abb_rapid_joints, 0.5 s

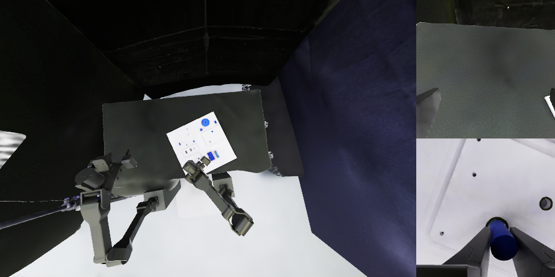R joints 39 76 41 -40 0 1, 197 -91 48, 20 16 -97, 62 -79 0, 12. L joints 0 70 74 -44 -1 0, 354 251 291, 78 1 -63, 1 -100 -1, 86. Camera 295 -185 918, 9 -2 -100, -17 -98 0
T_ROB_R: MoveAbsJ [39.2,76.5,41.1,-39.8,0.0,0.9], vmax, fine, tool0;
T_ROB_R: g_MoveTo 12.3;
T_ROB_L: MoveAbsJ [-0.2,70.0,74.4,-43.6,-1.1,-0.4], vmax, fine, tool0;
T_ROB_L: g_MoveTo 86.0;

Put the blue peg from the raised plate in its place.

T_ROB_R: MoveAbsJ [39.4,77.3,40.4,-38.6,0.1,1.1], vmax, fine, tool0;
T_ROB_R: g_MoveTo 0.0;
